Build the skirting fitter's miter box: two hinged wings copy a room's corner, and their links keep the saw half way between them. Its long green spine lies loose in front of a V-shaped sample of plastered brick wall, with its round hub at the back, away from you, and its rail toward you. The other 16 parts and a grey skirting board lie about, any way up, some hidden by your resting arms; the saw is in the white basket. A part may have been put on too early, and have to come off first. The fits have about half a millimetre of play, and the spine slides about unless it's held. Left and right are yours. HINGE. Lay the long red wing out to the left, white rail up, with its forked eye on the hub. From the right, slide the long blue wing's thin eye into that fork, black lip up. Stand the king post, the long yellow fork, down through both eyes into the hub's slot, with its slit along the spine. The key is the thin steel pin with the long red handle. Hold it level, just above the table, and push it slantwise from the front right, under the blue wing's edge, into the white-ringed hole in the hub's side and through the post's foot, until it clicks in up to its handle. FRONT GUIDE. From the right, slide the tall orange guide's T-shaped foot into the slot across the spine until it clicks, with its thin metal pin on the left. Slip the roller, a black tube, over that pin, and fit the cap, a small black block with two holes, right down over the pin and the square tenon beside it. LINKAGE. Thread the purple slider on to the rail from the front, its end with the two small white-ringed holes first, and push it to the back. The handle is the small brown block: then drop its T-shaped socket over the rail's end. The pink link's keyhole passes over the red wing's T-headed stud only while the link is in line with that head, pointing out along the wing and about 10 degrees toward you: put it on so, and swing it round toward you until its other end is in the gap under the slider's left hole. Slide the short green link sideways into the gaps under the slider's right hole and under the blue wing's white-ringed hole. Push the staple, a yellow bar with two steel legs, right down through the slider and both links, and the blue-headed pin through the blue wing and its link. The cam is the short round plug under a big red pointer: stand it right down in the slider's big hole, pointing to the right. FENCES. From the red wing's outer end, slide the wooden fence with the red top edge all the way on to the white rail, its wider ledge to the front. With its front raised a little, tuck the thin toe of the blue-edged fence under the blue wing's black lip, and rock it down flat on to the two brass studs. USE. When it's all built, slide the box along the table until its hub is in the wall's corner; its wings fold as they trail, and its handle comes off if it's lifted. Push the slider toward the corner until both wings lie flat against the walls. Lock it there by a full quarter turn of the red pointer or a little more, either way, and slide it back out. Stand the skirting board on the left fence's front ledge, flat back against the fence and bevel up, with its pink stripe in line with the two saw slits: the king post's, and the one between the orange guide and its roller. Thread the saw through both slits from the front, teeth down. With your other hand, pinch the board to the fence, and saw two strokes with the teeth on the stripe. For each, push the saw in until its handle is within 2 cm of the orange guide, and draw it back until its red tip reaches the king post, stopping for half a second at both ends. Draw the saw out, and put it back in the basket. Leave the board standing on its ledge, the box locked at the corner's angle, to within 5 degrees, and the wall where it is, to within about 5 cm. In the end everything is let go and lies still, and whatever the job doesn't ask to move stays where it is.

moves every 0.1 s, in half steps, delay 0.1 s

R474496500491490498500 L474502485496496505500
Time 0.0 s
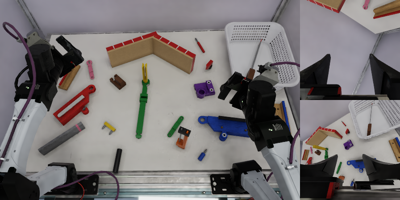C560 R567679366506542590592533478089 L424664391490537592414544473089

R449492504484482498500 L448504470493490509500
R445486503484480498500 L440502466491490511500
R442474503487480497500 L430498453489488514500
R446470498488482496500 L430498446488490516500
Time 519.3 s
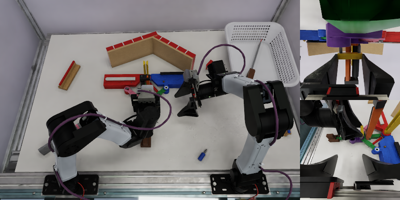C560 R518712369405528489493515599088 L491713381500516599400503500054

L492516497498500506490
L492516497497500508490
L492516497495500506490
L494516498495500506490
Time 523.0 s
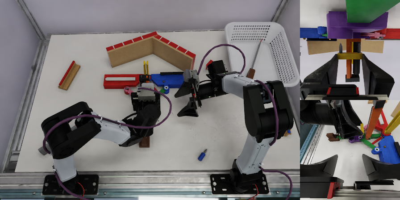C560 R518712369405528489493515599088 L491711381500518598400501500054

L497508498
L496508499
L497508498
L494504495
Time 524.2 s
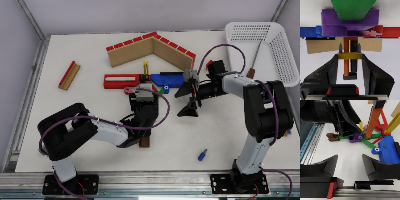C560 R518712369405528489493515599088 L489710380500518598400500500054

L502506497
L504508495
L504510495
L501512496
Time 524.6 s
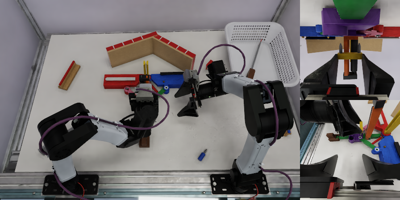C560 R518712369405528489493515599088 L489710380500517599400501500054

L501512496
L501514496
L501512496
L501514496
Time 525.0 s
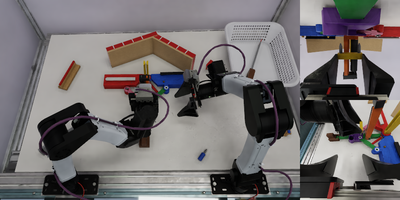C560 R518712369405528489493515599088 L489710380500517599400502500054

L502512497
L502510497
L504508498
L501506498
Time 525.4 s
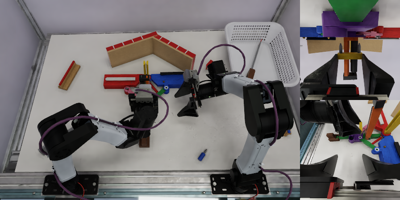C560 R518712369405528489493515599088 L489710380501517598400501501054

L501506498
L500504500
L500504500
hold
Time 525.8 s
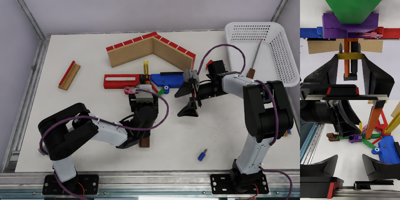C560 R518712369405528489493515599088 L489711380502518598400501502054

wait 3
L500506500
L501512498
L503510500
L500510500
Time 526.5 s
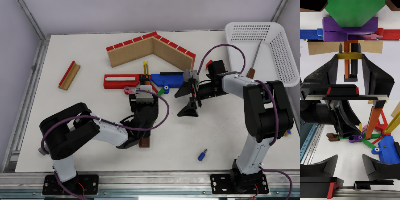C560 R518712369405528489493515599088 L489712380502518598400500502054

L500504500
L500504500
L500506500
L499508502
